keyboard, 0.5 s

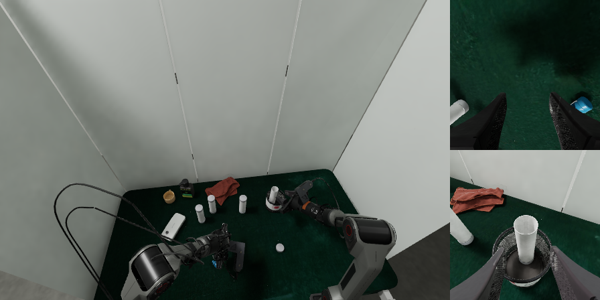R 246 848 524, -51 49 71, 82 1 58, 51. L -30 912 323, 7 95 31, -16 32 -93, 50. Camera 975, -2 71 70, 100 3 0

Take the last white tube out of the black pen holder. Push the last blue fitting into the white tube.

R> x1 L> a12 r1 s29 k3 e12 j14 x1
